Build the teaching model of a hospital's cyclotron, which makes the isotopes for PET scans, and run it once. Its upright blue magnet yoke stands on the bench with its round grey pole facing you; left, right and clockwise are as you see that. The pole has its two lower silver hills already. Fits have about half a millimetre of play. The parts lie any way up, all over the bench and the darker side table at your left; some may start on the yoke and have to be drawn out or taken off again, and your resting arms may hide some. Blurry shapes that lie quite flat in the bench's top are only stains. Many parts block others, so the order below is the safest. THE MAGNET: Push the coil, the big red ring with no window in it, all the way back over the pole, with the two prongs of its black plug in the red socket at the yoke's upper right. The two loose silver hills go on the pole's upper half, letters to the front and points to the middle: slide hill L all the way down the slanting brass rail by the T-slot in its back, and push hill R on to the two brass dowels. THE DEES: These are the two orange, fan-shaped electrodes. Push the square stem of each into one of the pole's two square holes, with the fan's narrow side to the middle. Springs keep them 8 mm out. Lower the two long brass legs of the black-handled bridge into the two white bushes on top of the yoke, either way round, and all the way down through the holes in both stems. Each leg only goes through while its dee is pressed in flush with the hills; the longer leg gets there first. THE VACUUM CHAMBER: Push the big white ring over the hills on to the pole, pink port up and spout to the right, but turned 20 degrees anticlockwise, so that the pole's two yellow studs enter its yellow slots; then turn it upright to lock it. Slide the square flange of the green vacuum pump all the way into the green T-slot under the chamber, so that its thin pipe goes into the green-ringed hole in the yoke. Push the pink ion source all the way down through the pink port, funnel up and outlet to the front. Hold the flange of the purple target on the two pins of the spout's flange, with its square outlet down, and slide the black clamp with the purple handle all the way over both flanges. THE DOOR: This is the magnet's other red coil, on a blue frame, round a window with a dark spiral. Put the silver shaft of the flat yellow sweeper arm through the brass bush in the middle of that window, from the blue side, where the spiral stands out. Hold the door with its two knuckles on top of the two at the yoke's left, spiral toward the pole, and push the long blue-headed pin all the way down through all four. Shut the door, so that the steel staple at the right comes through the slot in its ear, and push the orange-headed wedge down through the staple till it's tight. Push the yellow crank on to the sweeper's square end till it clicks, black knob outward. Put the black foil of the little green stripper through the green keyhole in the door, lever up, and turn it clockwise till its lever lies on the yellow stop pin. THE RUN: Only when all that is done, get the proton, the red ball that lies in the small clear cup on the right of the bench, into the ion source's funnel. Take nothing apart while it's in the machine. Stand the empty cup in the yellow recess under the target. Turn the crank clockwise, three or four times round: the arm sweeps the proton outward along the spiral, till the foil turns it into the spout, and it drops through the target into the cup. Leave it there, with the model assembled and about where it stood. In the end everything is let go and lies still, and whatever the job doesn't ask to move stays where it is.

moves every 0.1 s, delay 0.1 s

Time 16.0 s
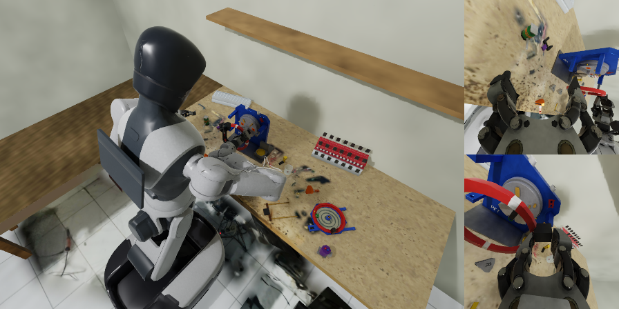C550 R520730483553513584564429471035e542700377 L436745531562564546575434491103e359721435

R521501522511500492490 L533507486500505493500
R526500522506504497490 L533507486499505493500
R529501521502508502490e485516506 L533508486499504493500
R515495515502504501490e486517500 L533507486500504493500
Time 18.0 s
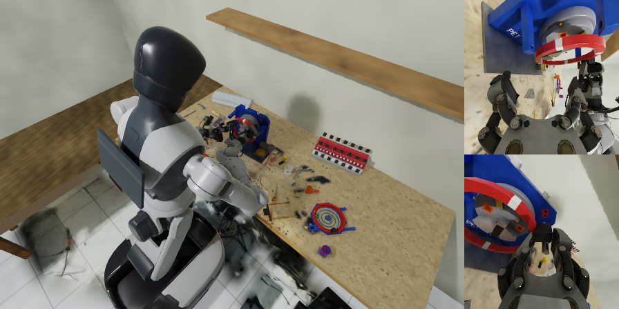C550 R531731494558499582556428460035e525720370 L493757508595525518529409472103e385729436

Re488509495 L508502498500503496500
Re487510495 L507502497500503496500
L506502497499502497500
L506502498500502497500
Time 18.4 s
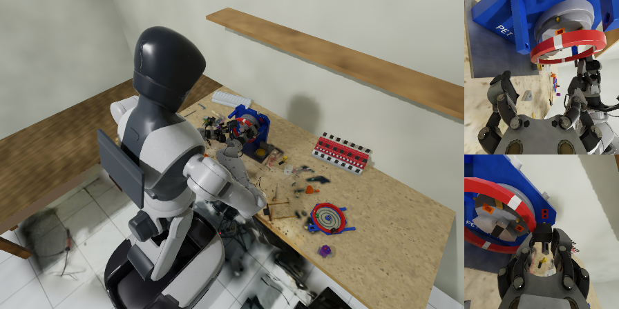C550 R531731494558499582556428460035e522722369 L496758506597519514522407471103e387730439

L507501498500503496500
L505501499
Re491506497
Re492506498
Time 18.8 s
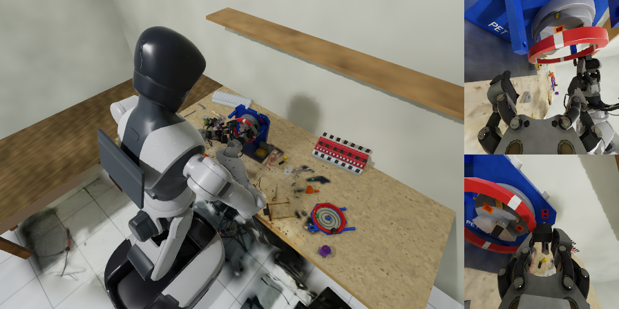C550 R531731494557499582556428460035e522722369 L498759506598515511518406471103e388730440

hold
hold
hold
R505499506
R510498512
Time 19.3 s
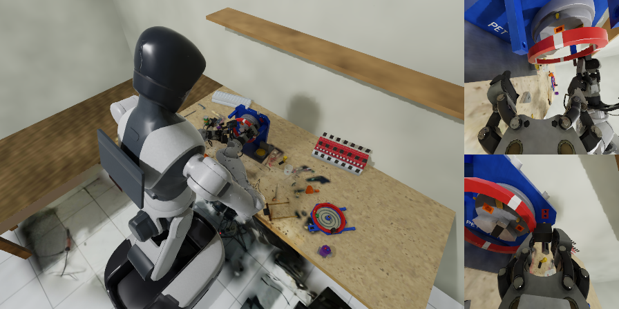C550 R531731495557499582557428460035e520723369 L498759506598515511518406471103e389730441

R509499508
R508498507
R507500508500501500490e494503506
R509499508e493503506
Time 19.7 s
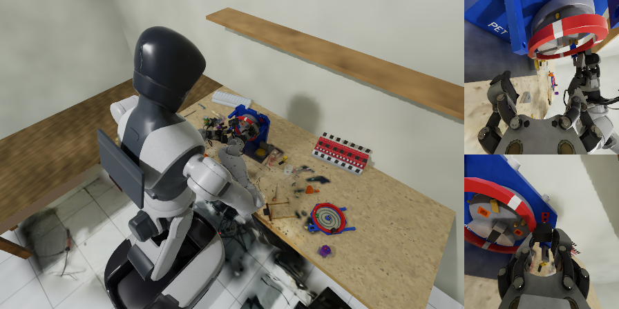C550 R534731498557499582556428460035e520723371 L498758506598515511518406471103e388730441

R505500505
R504502504
R504501505
R506500506
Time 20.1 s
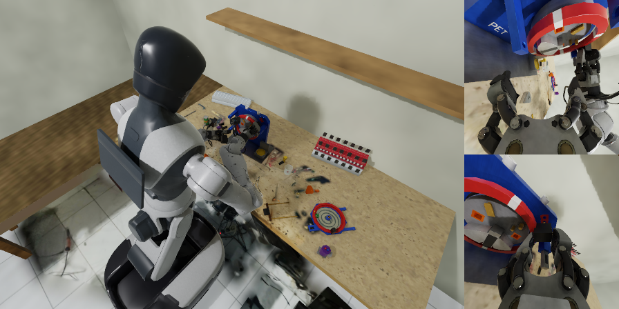C550 R536731500558499581556428459035e519723373 L498758506598515511518406471103e388730441

R506500506
R506500506
R503500504
R502500501
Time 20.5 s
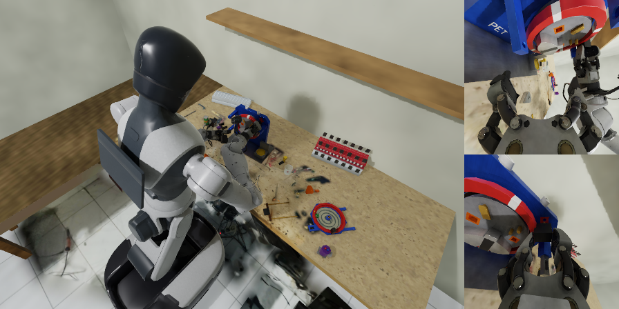C550 R537731502558499581556428459035e519723375 L498758506598515511518406471103e388730441

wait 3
R501500500
R502500501
R502501502
R502500502
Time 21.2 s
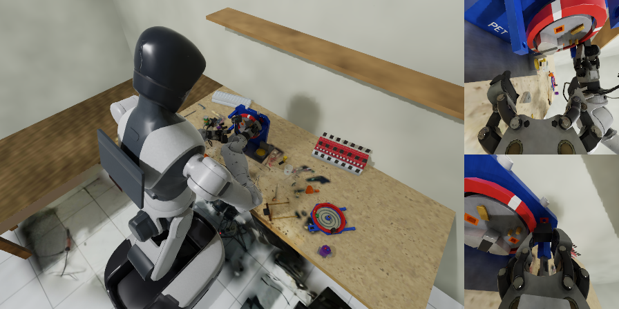C550 R538731503558499581556428459035e519723375 L498758506598515511518406471103e388730441

R502499503
R503499504
R502499503
hold
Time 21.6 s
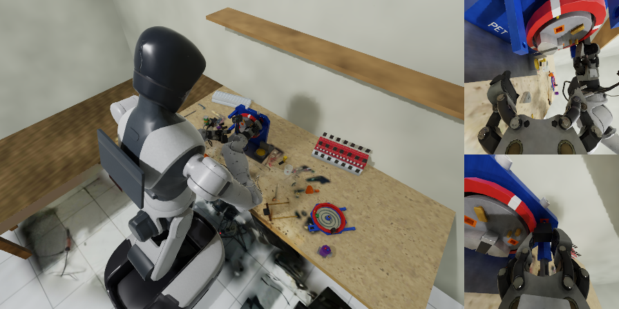C550 R539731504558499581556428459035e519723376 L498758506598515511518406471103e388730441

hold
hold
R501500502
R502500503
R502500502
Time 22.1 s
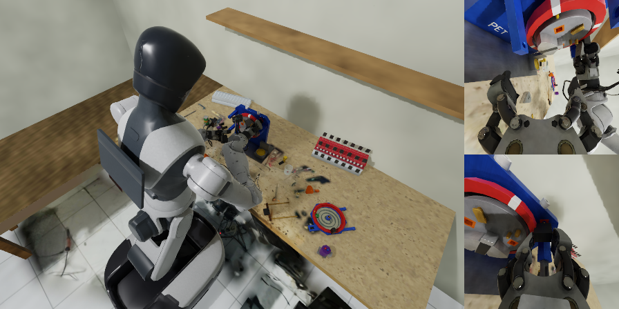C550 R539731504558499581556428459035e519723376 L498758506598515511518406471103e388730441

hold
R501500501
hold
R501500502
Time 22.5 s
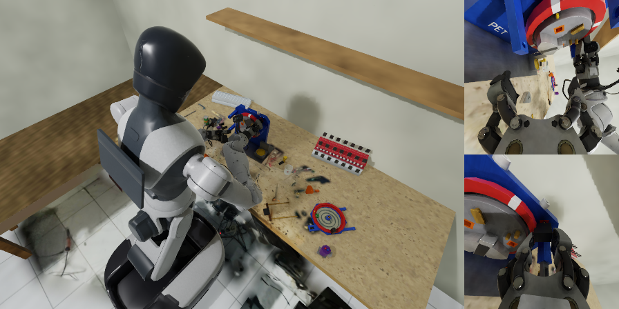C550 R539731505558499581556428459035e519722377 L498758506598515511518406471103e388730441

R502500502
R501500501
hold
hold
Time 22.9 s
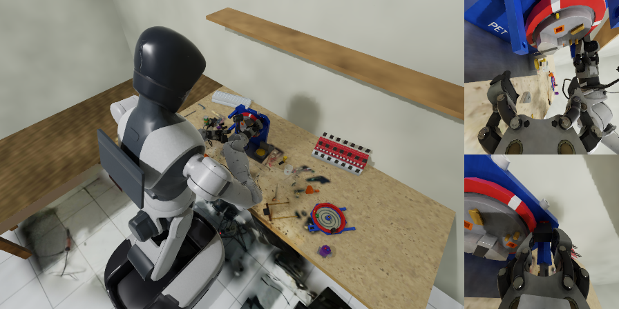C550 R540731505558499581556428459035e519722377 L498758506598515511518406471103e388730441

hold
R501500502
R502500503
R503500503
R503500503
R502500502
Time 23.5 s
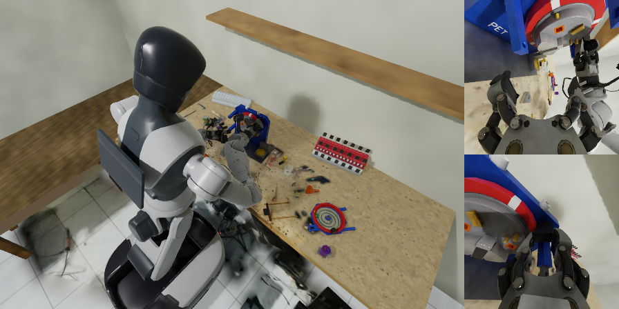C550 R540731506558499581556428459035e519722378 L498758506598515511518406471103e388730441

hold
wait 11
R501500501500500500514
R501500501500500500511
R501500501500500500509
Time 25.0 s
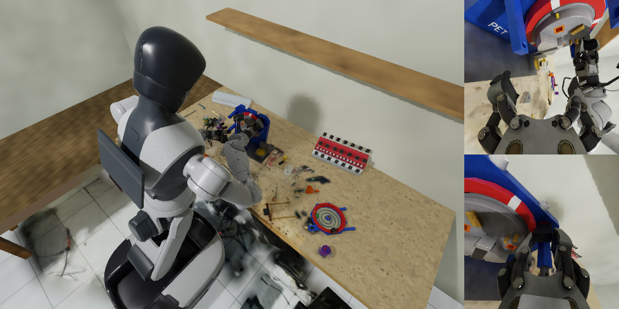C550 R541730507558499581556428459039e519722378 L498758506598515511518406471103e388730441

hold
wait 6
R492501489 L489500509
R484501478 L479500519
R477503473497498502500 L473501526
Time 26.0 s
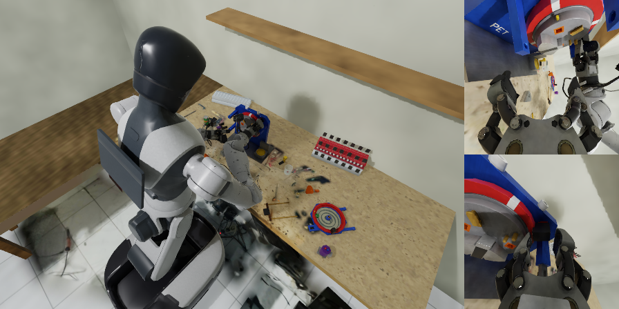C550 R539730504559498581556428458044e519722376 L496758508598515511518406471103e387730442

R476505473495497503500 L474500525
R472504479491496506500 L474500525
R468507485487495509500 L474500525
R465505491488495511507 L474500525
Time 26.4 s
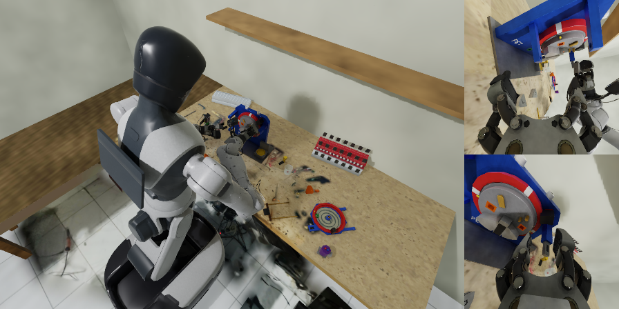C550 R529732495555512583562428469045e520723369 L485759517598515511518406471103e383729447

R465508494487496512507 L474500525
R465511497488497513508 L474500525
R466510499489499513505e483508514 L475500525
R469513500489500513506e480508516 L475500525
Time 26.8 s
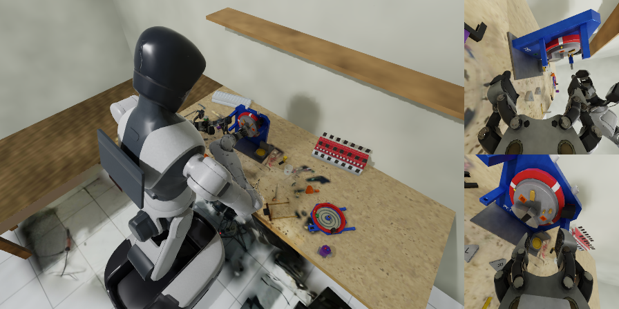C550 R516736492547537580575435485053e518724371 L475759527598515511518406471103e379728453

R468515501489500515500 L474499525
R472518501488500515500 L484499515
R474520501489500514500 L495500506
R477521500489501514506
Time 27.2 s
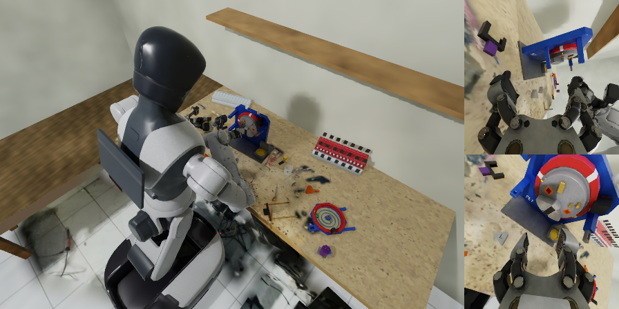C550 R504743492537559571587451495058e511726378 L467759534598516511518406471103e377726458

R478524500488501514506
R480525500488501514500e479503513
R481526499488501514500e479503513
R480529498488502515500
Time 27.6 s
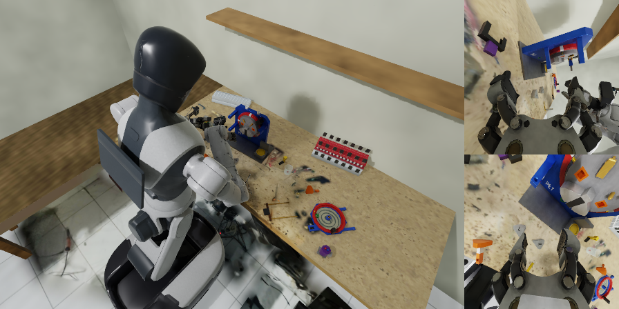C550 R496752492524577559595469502063e504727384 L467759534598515511518406471103e377726458

R482530497487502514500
R485528497488501512500
R489522499490501509500
R492518499492501507500
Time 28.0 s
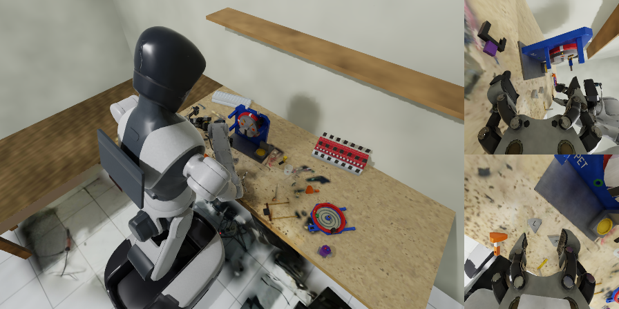C550 R489763491510589544599488504063e499726389 L467759534598515511518406471103e377726458

R495510500495501504500
R497509500495501503500e505495508
R496510501495501503500e506493510
R500511500495501502500
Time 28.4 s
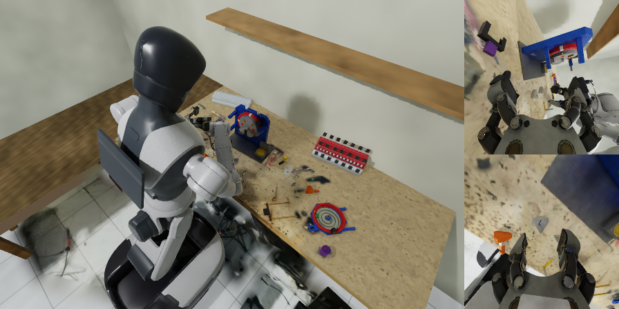C550 R487768491504593536600495503063e498725393 L467759534598515511518406471103e377726458

R498509500496500502500
R498507500496500502500
R498507500496501502500
R498507500496501502500e507494507
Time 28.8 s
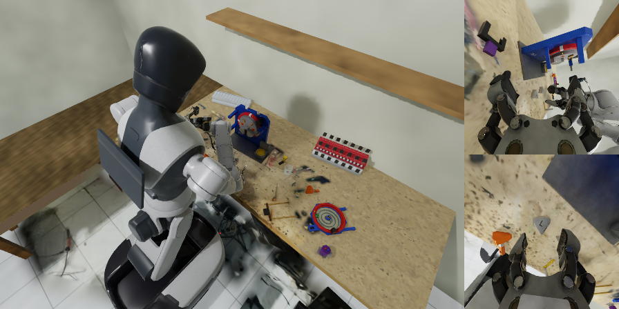C550 R487771491501595531600498503063e499723396 L467759534598515511518406471103e377726458

R498507500497500502500e509493506
R503504500
R502503498
R500501498
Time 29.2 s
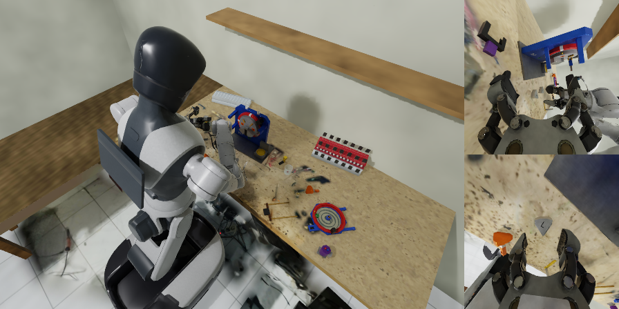C550 R486773492499596528600500502063e501721398 L467759534598515511518406471103e377726458

R500501498
R500502498
R500501499
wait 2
R500509501
R500517503
R499520502500501500500
R498516502
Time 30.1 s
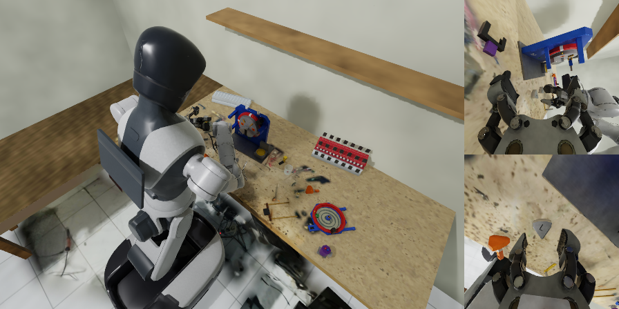C550 R487777493500596528600500502063e500721398 L467759534598515511518406471103e377726458

R498513502e504497503
R499508502e506496503
R503506502
R502506502
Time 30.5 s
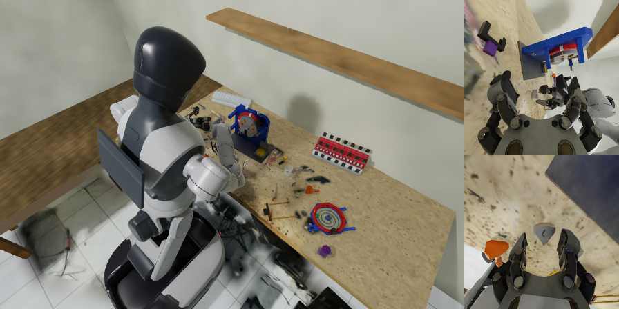C550 R486782493499596528600500501063e501721399 L467759534598515511518406471103e377726458

R500507502
R499506502
R499507502
R499506502e505496504
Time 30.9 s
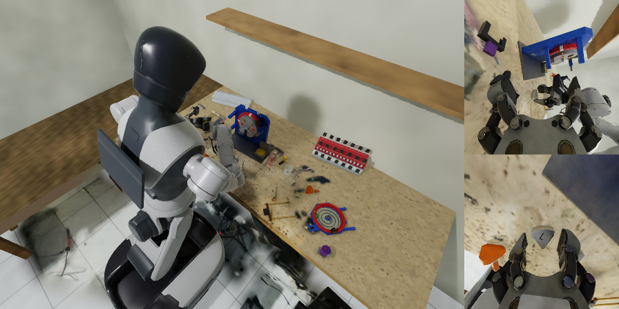C550 R486784494500596528600500501063e500720400 L467759534598515511518406471103e377726458

R499503501500500501460e505496503
R504500501500500499460
R502500501500500500460
R501500501500500500460
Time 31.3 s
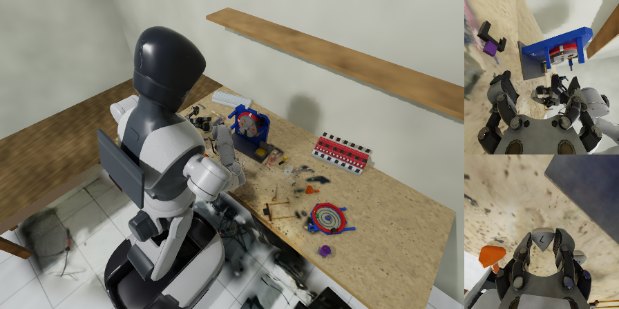C550 R486785494499596528600501501044e501720400 L467759534598515511518406471103e377726458

R501500500500500500460
R500500500500500500460
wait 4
R500486500 L512492498504506503500
R500472500 L523484496508511505500
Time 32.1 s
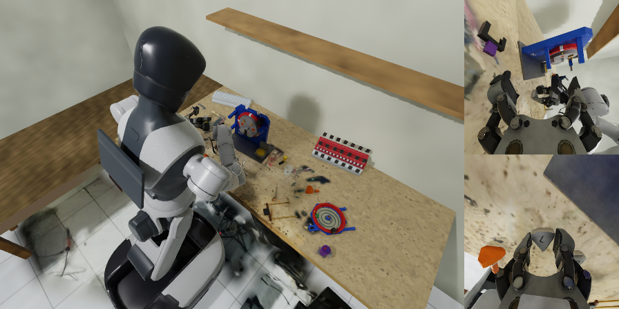C550 R486785494499596528600501501044e502719400 L468759534598516510518406470103e377726459

R501463504504500498490 L527474498509513506500
R502464504506500496490 L525474497508513507500
R503467504511500493490 L524472497509512506500
R504468505515501491490e519501486 L523472497509512506500
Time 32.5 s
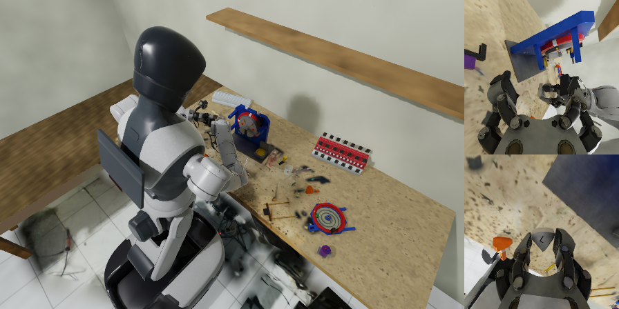C550 R487771495503594533600496500044e505719399 L478750532597525494520412456103e380724468

R503472503516501490490e519501485 L522472496509512506500
R507473504515500489490 L522471497509512506500
R506475504515500489490 L523472497509512505500
R505476505515500490490 L524472498510512504500
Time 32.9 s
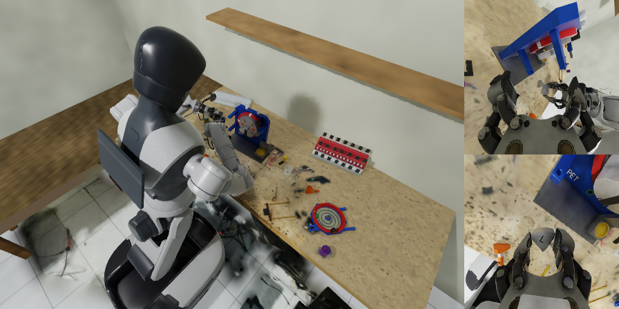C550 R489760497518583554598482496044e511720393 L487739530592535481518420443103e385720477

R505478505515500490490 L515485499506507503500
R507478505515500490490 L505494501
R506480505515500490490 L499502501e491495507
R507480506515501490490 L499501501e489494507
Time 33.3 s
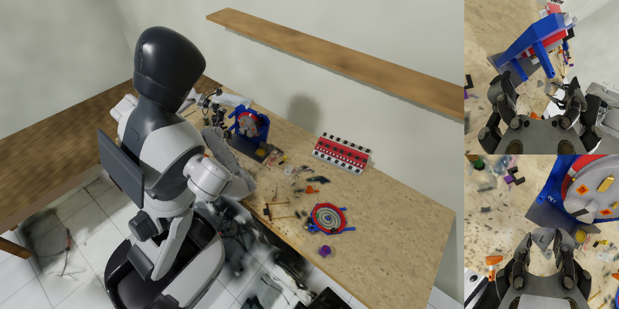C550 R493750500530564570594469489044e513721389 L492733530589539476515425436103e389717483

R507481506515501490490 L498502501
R507481507515500490490
R508483507514500490490
R509484508514501490490
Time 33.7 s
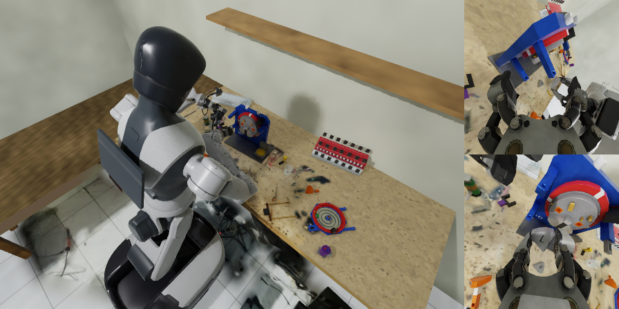C550 R496741504539541582588458479044e514722386 L492734530589539476516425436103e387716485

R510486509514501490490e490509492
R511487509514501490490e486510491 Le493495505
R512490509514502491490 Le493495505
R512489511515502491490
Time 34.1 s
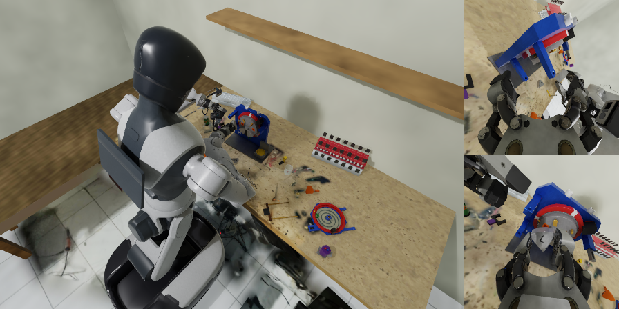C550 R501734508544515588581451468044e511725383 L492733530589539476516425436103e386715486

R512491513514501491490
R511493512512501492490e479508501
R510496509508501494490e477509499
R508501506506501497490
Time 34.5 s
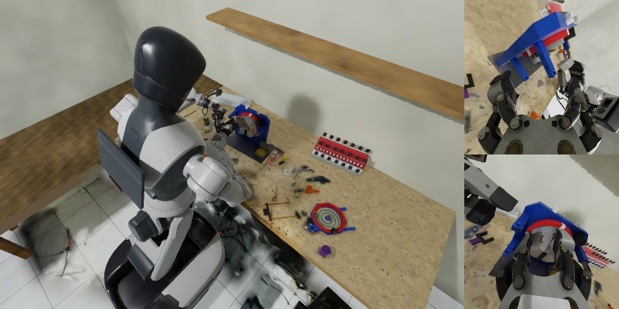C550 R506729514546491589574448457044e506726384 L492734530589539476516425436103e386715486

R507501506505501497490
R507500506504501498490
R505498506504501498490e482504503
R505497506505501498490e479505503
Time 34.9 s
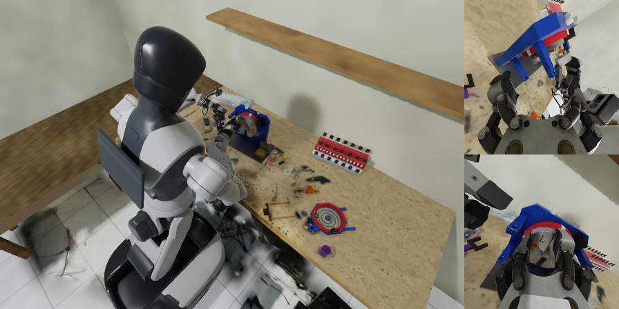C550 R509729516545483587571448453044e502727386 L492734530589539476516425436103e385715486

R505502504504501499490 Le496497503
R505502505503501498490 Le495497504
R503500503
R501498502e490502500
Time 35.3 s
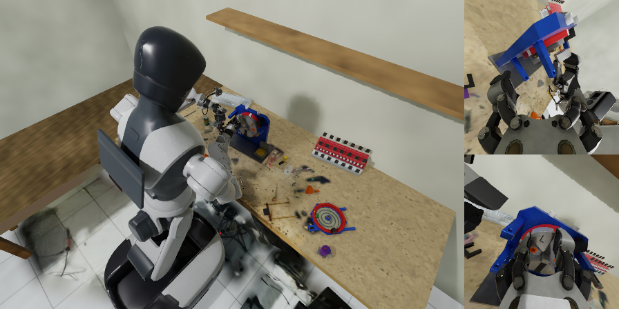C550 R511730518546477586569448450044e497728387 L492734530589539476516425436103e384714487

R500497501e491502499
hold
hold
hold
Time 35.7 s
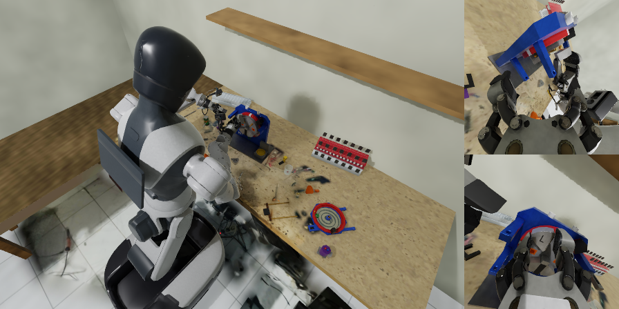C550 R511729519546477586569448449044e495728388 L492734530589539476516425436103e384714487

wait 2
R502500501503499501490
R505501502505498501490
R506502502
R505502502501500501490e490501502
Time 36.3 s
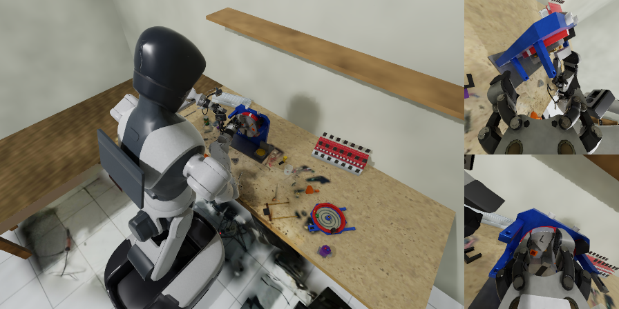C550 R512730519545473585570451448044e494728388 L492734530589539476516425436103e384714487

R505501504502499501490e488500503
R505504501
R503503500
hold
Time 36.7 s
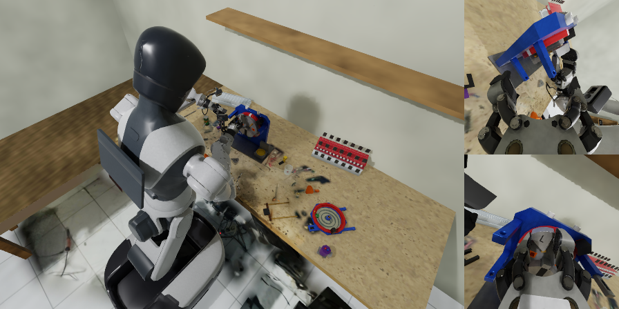C550 R513730520544472585571452448044e492728389 L492734530589539476516425436103e384714487

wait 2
R500502500
R501503500
R502503499
R502503499
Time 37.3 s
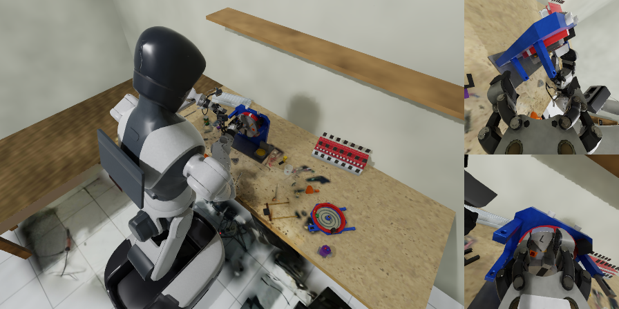C550 R513730520544472585571453448044e491728389 L492734530589539476516425436103e384714487

R503504499
R503505498
R503505498e493502498
R503505498e492502498
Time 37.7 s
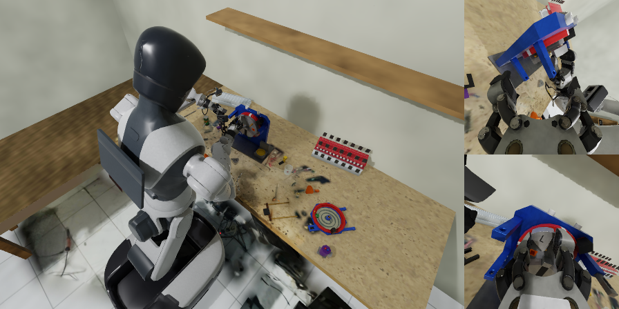C550 R514731520544472585571452448044e491728389 L492734530589539476516425436103e384714487

R503504499
R501502500
hold
hold
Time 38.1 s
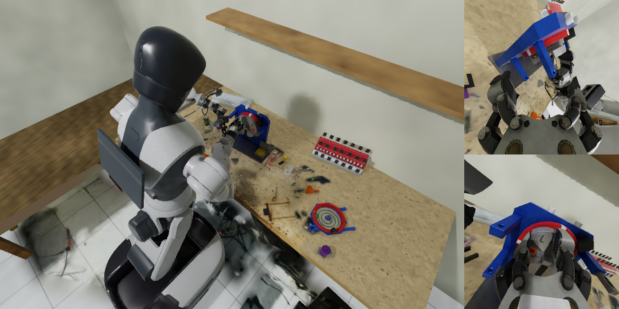C550 R514733519544472585571453448044e489728389 L492734530589539476516425436103e384714487

hold
R502502499499501501490
R503505498
R504507498498501502490
R503507498498501502490
R503507498498501501490
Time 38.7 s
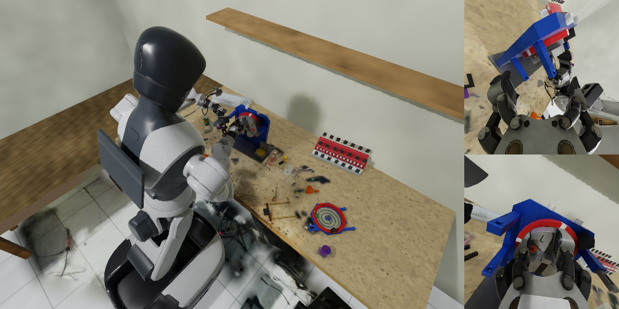C550 R515734519546474585571453448044e489729388 L492734530589539476516425436103e384714487

R504509497497501501490
R504508497
R504508497
R504508497e495501499
